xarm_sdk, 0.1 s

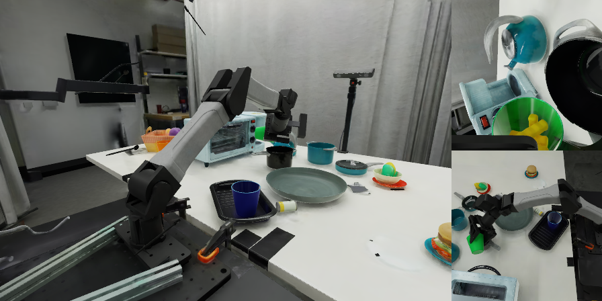R 632 162 150, 65 53 -54, -51 -22 -83, 67. Camera -155 -383 327, 68 69 -26, 70 -71 -3
arm.set_servo_cartesian([631.9, 161.6, 150.2, -123.3, 7.5, -55.3])
arm.set_gripper_position(765)

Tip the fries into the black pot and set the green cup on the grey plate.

arm.set_servo_cartesian([634.1, 153.6, 153.1, -126.2, 23.4, -60.1])
arm.set_gripper_position(708)
